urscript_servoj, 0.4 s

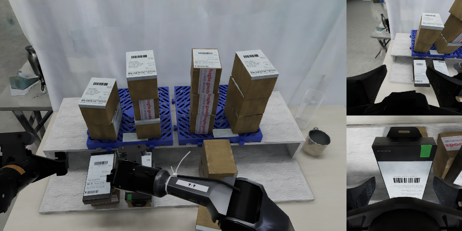R joints 51 122 -103 -30 66 77, 283 97 140, 49 0 -87, 0 100 -1, 99. L joints 5 44 -48 -2 47 2, 240 316 312, 79 5 -62, 6 -100 0, 98. Camera -131 0 828, 71 -1 -71, -2 -100 0
servoj([0.8951, 2.1362, -1.7993, -0.5301, 1.1522, 1.3489]) # right
rq_move(3) # right
servoj([0.0817, 0.7627, -0.8439, -0.0289, 0.8277, 0.0380]) # left
rq_move(4) # left

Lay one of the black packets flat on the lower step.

servoj([0.8497, 2.1765, -1.8394, -0.4638, 1.1325, 1.2741]) # right
rq_move(1) # right
rq_move(0) # left
